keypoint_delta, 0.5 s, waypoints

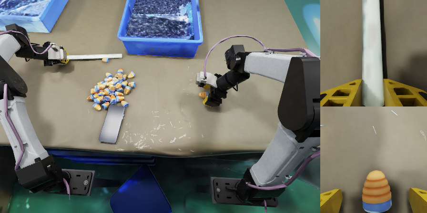R 190 597 356, -45 89 7, 17 1 99, 72. L -477 589 574, 53 71 46, 2 54 -84, 21. Camera 617, -1 89 45, 100 2 0

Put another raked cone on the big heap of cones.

R500502501509501553491499447 L499507501500494509500505492
